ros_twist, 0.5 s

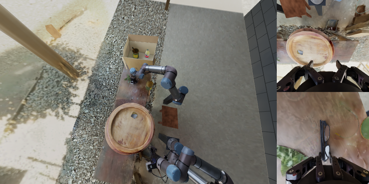R 685 -390 17, -5 15 -99, -84 53 13, 30. L 371 408 417, 49 0 -87, 1 100 0, 87. Camera 508 144 1384, 6 -28 -96, -98 -20 0

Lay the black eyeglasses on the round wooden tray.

right_twist: {linear: {x: -0.004, y: 0.041, z: 0.071}, angular: {x: 0.00, y: 0.00, z: 0.00}}
right_gripper: {position: 0.000}
left_twist: {linear: {x: 0.000, y: 0.000, z: 0.000}, angular: {x: 0.00, y: 0.00, z: 0.00}}
left_gripper: {position: 0.087}
